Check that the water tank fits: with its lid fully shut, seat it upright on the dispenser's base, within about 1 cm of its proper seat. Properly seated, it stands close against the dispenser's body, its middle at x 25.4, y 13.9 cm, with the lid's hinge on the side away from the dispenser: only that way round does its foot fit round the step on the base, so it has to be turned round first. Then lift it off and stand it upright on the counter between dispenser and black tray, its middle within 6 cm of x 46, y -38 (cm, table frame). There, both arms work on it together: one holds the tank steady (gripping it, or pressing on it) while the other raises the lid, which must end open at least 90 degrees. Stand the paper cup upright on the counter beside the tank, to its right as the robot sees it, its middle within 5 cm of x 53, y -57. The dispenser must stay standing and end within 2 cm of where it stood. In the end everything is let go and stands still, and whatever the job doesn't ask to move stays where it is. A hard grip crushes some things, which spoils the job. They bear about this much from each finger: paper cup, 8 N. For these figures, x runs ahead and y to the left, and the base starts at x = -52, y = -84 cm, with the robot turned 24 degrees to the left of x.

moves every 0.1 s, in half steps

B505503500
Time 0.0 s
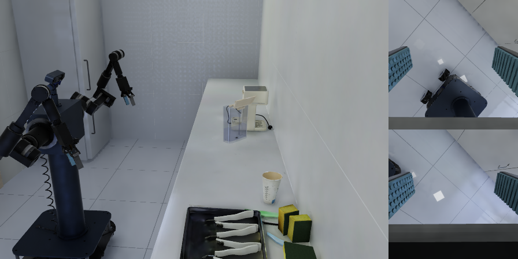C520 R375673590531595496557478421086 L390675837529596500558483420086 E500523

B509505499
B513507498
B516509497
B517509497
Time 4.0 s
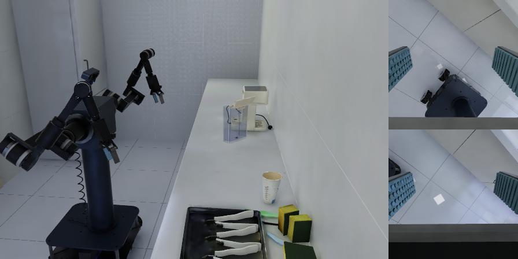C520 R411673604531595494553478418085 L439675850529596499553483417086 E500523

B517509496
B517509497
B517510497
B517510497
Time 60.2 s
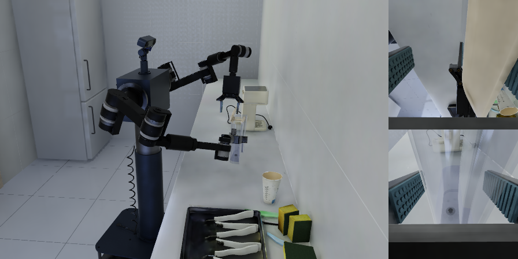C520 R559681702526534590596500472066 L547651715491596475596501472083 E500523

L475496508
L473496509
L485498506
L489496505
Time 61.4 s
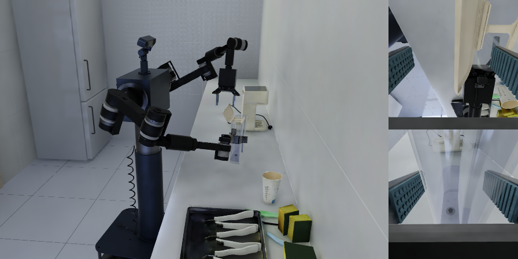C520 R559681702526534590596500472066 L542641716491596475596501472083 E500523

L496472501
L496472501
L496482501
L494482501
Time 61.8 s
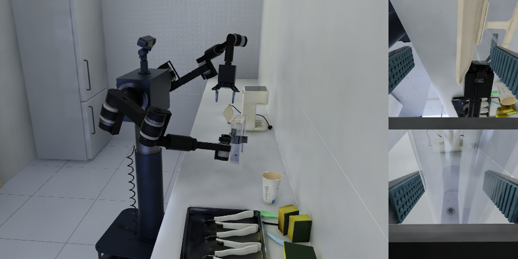C520 R559681702526534590596500472066 L542637717491596475596501472083 E500523

L492476502
L490474502
L490476502
L494486501
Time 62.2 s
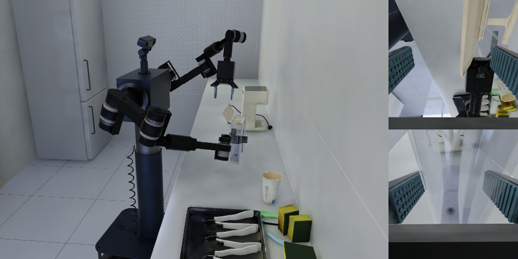C520 R559681702526534590596500472066 L540631717491596475596501472083 E500523

L498494500
hold
hold
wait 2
R500500500500500500519
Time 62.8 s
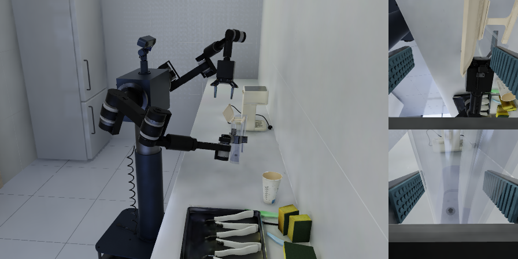C520 R559681702526534590596500472066 L540631717491596475596501472083 E500523

R500498500500500500519
R500498500500500500518
R500500500500500500508
hold
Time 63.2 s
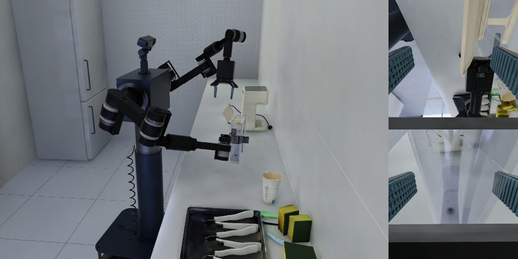C520 R559681702526534590596500472083 L539631717491596475596501472083 E500523

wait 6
R499500496
R496500483498506500500
R492500467499512502500
R487498454498516500500
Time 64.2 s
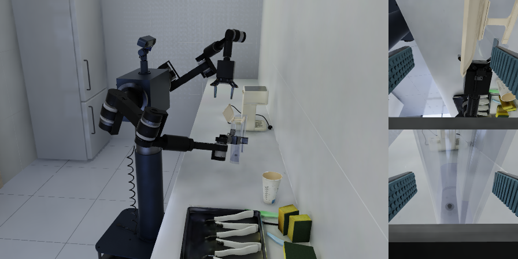C520 R558680697531535588594500466083 L539631717491596475596501472083 E500523

R480494445498520500500
R473488441498522500500
R467480442498522500500
R466474446500524500500
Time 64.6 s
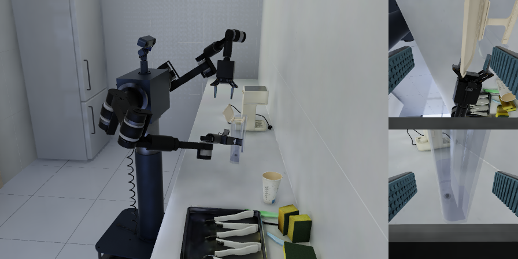C520 R553678688543536583589500454083 L539631717491596475596501472083 E500523

R463472458501522498500
R465474465501518498500
R475478473500514500500
R484486485500508500500
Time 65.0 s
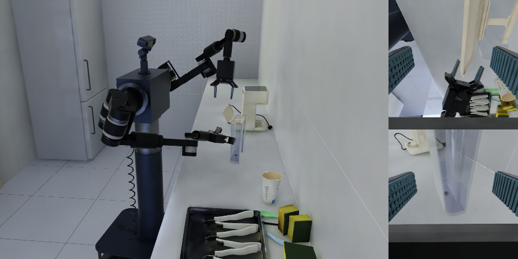C520 R545672680555535576581501441083 L539631717491596475596501472083 E500523

R495494495
hold
hold
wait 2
R507508488500504502500
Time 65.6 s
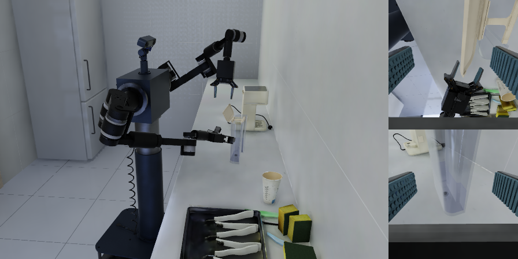C520 R545672679556534575580500440083 L539631717491596475596501472083 E500523

R530530454499516504500
R554554410496534507500
R564572369496548507500
R567576335494554501500
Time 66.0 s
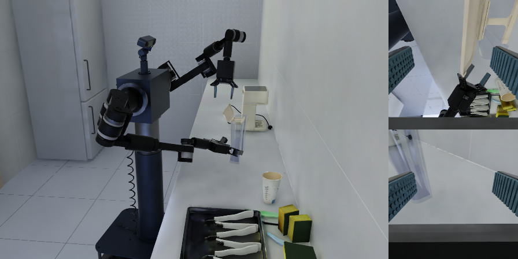C520 R557683657573538556560502420083 L539631717491596475596501472083 E500523

R555574312496560501500
R538560301499560496500
R518540304501556489500
R500518325498546482500
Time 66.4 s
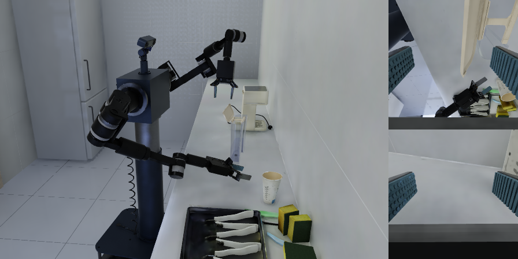C520 R565694616592534520521501402083 L539631717491596475596501472083 E500523

R487502353500538482500
R479492388500528482500
R479488423500520484500
R486492458500510490500
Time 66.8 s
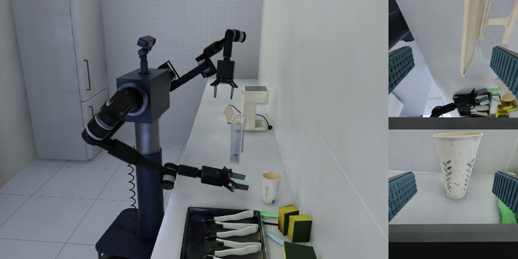C520 R562692595597522502502500400083 L539631717491596475596501472083 E500523

R494496485
hold
hold
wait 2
R516508500
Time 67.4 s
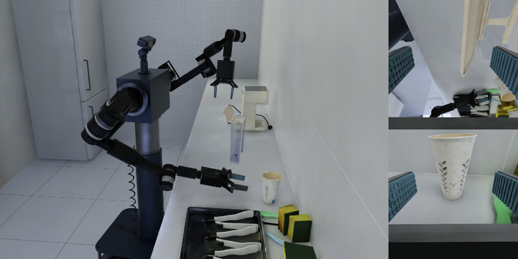C520 R561692593598521500500500400083 L539631717491596475596501472083 E500523

R556526501
R584536506
R570526516
R531510507
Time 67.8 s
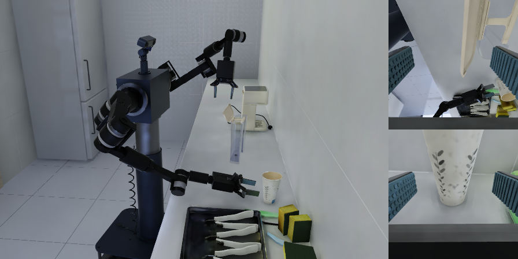C520 R574699594598521500500500400083 L539631717491596475596501472083 E500523

R505502505
hold
hold
hold
R510502500
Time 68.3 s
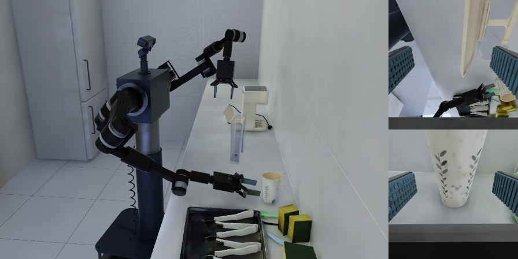C520 R575699594598521501501500400083 L539631718492596475596501472083 E500523

R518506500
R525506500
R527504502
R527504500
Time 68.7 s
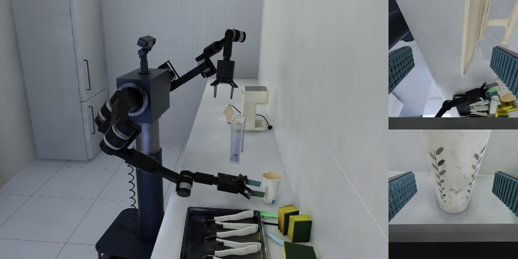C520 R579700594598521500500500400083 L539631718491596475596501472083 E500523

R519502502
R519500502
R525500502
R529502499
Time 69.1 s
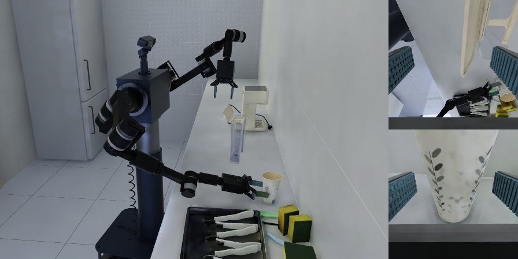C520 R585701594598521500500500400083 L539631718491596475596501472083 E500523

R521500501
R519500504
R525502502
R529500501
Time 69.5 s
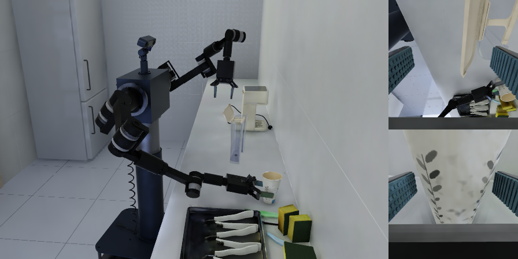C520 R590701594598521500500500400083 L539631718491596475596501472083 E500523

R517500502
R510500500
R510500500
R506498501
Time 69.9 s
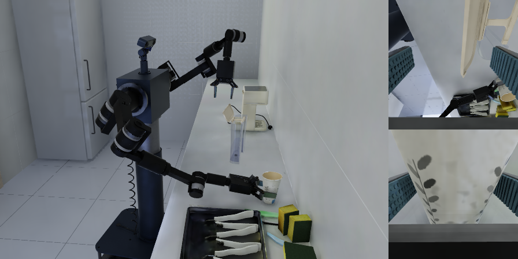C520 R593702594598521500500500400083 L539631718492596475596501472083 E500523

hold
R500500500500500500492
R500500500500500502492
R500500500500500500493
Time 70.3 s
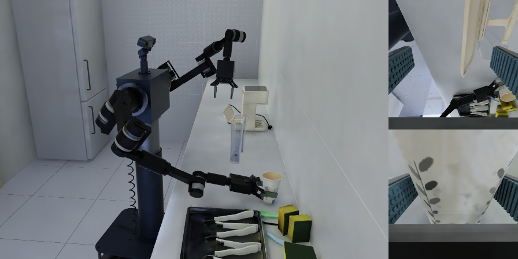C520 R593701594598521501501500400074 L539631718492596475596501472083 E500523

hold
hold
hold
hold
R500488500
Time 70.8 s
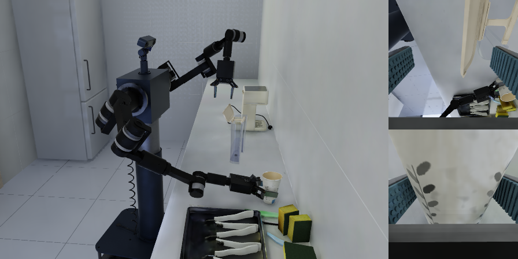C520 R593701594598521501501500400073 L539631718492596475596501472083 E500523

R500478500
R498476500
R498474500
R498472500
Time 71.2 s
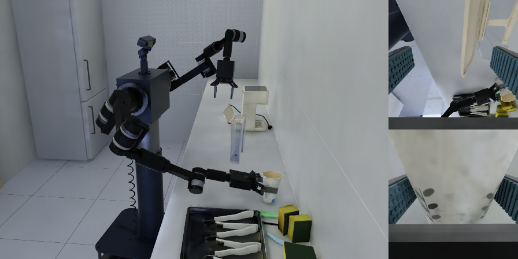C520 R593696595598521501501500400073 L539631718492596475596501472083 E500523

R499476502
R497476503
R495474503
R495472503
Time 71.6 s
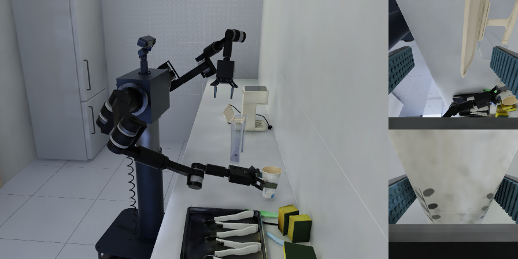C520 R592690596598521501501500400073 L539631718492596475596501473083 E500523

R497484503
R500494500
hold
hold
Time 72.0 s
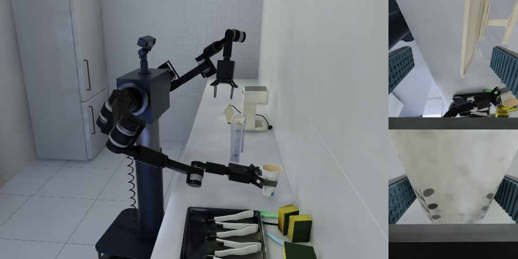C520 R592689596598521501501500400073 L539631718492596475596501473083 E500523

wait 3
R488506542500492502500
R456520642499474502500
R413526743499454502500
R376518785500446502500
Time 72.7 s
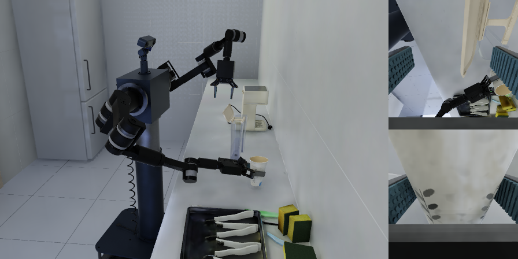C520 R582691624596522519519499402073 L539631718492596475596501472083 E500523

R368502754502450500500
R407494660501468498500
R462496563500488498500
R493500512
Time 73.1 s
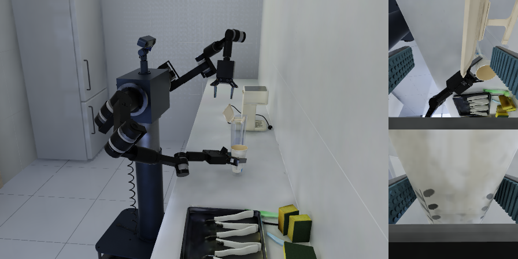C520 R563691661588521542543500410073 L539631718492596475596501472083 E500523

hold
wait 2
R500506500
R500510500
R500512500
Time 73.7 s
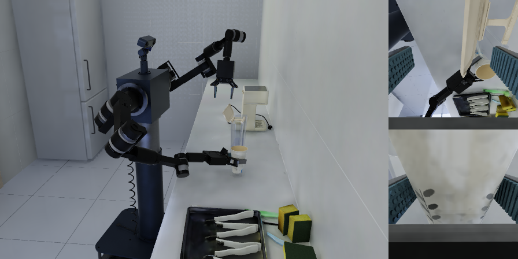C520 R563693661588521542543500410073 L539631718492596475596501472083 E500523

R500510500
R500510500
R500508500
R500508500
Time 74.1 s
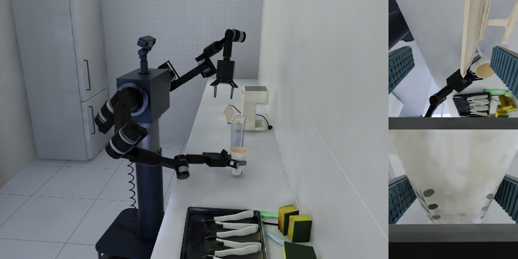C520 R563695661588521542543500410073 L539631718492596475596501472083 E500523

R500504502
R500504500
R500506500
R500506500
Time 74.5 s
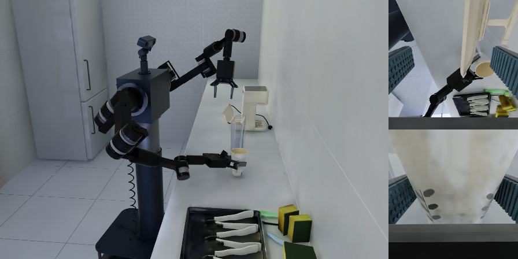C520 R563696661588521542543500410073 L539631718492596475596501472083 E500523

R498504500
R498504500
R500504500
R500504502
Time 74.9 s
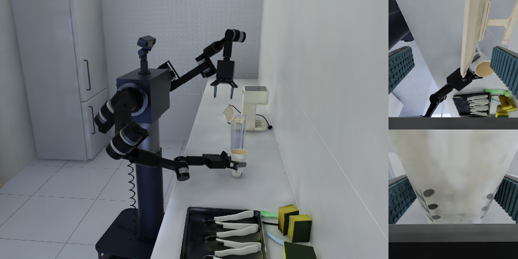C520 R563697661588521542543500410073 L539631718492596475596501472083 E500523

R500506500
R500504500
R500504500
R500504500
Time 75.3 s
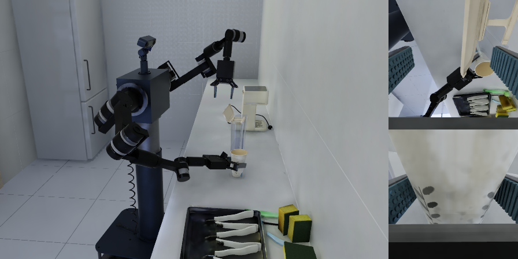C520 R563698660588521542543500410073 L539631718492596475596501472083 E500523

R500504500
R500506502
hold
R498500500500500500511
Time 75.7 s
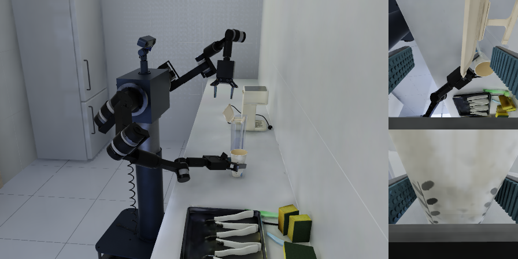C520 R563699661588521542543500410074 L539631718492596475596501472083 E500523

R498500500500500500511
R500500500500500500509
hold
hold
